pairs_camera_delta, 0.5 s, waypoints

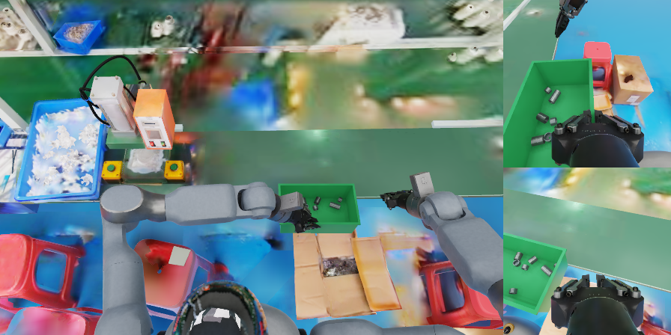R 432 92 1172, -14 -5 99, 96 -25 12, 13. L 220 191 1175, 68 34 65, -1 89 -46, 7. Camera 1257, -1 -44 -90

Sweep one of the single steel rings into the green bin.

R: position x=+1 y=+2 z=+1 rotation rx=-0.3 ry=+0.2 rz=-0.2 grip=+1 | L: position x=-20 y=-118 z=+63 rotation rx=+0.7 ry=-0.7 rz=-0.9 grip=-7
